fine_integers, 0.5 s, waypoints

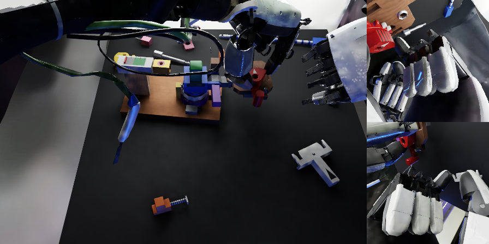R 422 -180 94, -16 3 -99, 12 -99 -5, 14, tips 40 92 66, 43 52 70, 23 74 4, 38 72 -9, 49 71 -26. L 479 -81 90, -52 -31 -79, 53 -84 -2, 32, tips 34 -101 75, 34 -42 77, 17 -76 7, 31 -76 -4, 42 -80 -24. Camera 138 46 463, 56 0 -83, -4 -100 -3
42234,-18019,9431,-30866,-1942,2530,1371,4014,9156,6571,4279,5214,7018,2298,7426,447,3802,7176,-950,4936,7052,-2602,47869,-8125,9005,27156,7955,-9260,3233,3357,-10131,7480,3424,-4201,7656,1716,-7636,738,3101,-7556,-376,4226,-7953,-2421

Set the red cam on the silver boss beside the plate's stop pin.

42311,-18077,9408,-30870,-1895,2517,1843,4015,9031,6536,4272,5330,6974,2302,7427,452,3804,7176,-948,4934,7051,-2604,47783,-8149,8842,27234,7931,-9266,4448,3344,-10235,7503,3425,-4204,7655,1719,-7637,742,3100,-7556,-377,4226,-7953,-2422
